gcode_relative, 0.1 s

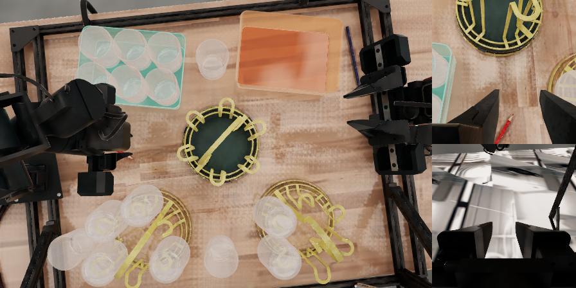R 42 -178 407, 1 92 40, -100 0 1, 29. L 42 172 220, -12 -45 -89, -99 9 9, 30. Camera 0 9 799, 4 -1 -100, -11 -99 1

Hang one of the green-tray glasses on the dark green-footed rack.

T1 G91 G1 X0.0 Y0.0 Z0.0 A0.0 B0.0 C0.0 S30.1
T2 G91 G1 X5.3 Y3.4 Z-1.8 A0.4 B-0.1 C0.5 S29.9
